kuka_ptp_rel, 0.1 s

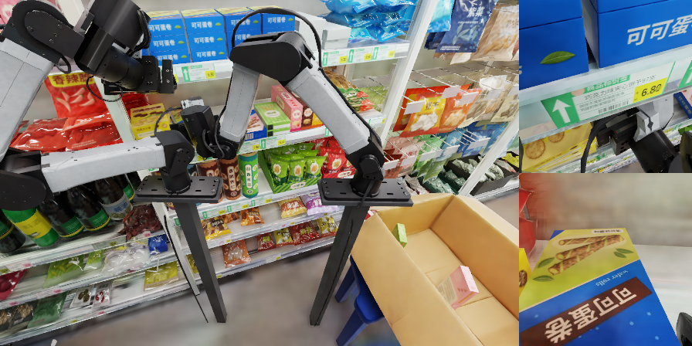R joints 77 135 63 60 50 9, 242 248 49, 88 45 -13, 45 -89 -1, 97. L joints -52 10 53 -90 -42 -37, 110 275 223, 84 2 -54, 3 -100 1, 98. Camera -426 0 419, 76 4 -65, 4 -100 -2

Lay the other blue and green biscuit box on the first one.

R: PTP_REL {A1 0.72, A2 -1.54, A3 -1.77, A4 0.54, A5 0.28, A6 0.02}
R: GRIP(97.9)
L: GRIP(98.2)
